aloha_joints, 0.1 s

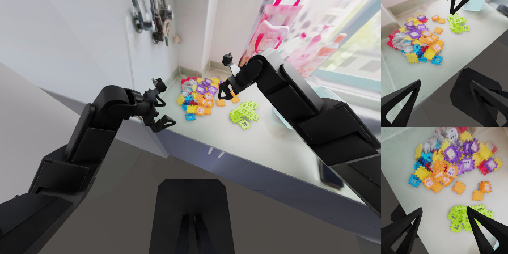R joints -45 32 43 -102 -52 -7 89, 587 -138 161, 32 26 -91, 64 -77 1, 89. L joints 18 -30 -18 119 55 -23 -79, 469 109 160, 33 -63 -71, -88 -47 0, 99. Torso joints 39. Base. Camera 218 23 486, 51 0 -86, 1 -100 1
[0.308, -0.529, -0.319, 2.081, 0.967, -0.401, -1.386, 0.99, -0.789, 0.558, 0.748, -1.789, -0.908, -0.117, 1.551, 0.89, 0.039, 0.000, 0.000, 0.000]

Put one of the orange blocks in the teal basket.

[0.308, -0.529, -0.319, 2.081, 0.967, -0.401, -1.386, 0.99, -0.851, 0.567, 0.820, -1.714, -0.996, 0.019, 1.515, 0.78, 0.039, 0.000, 0.000, 0.000]
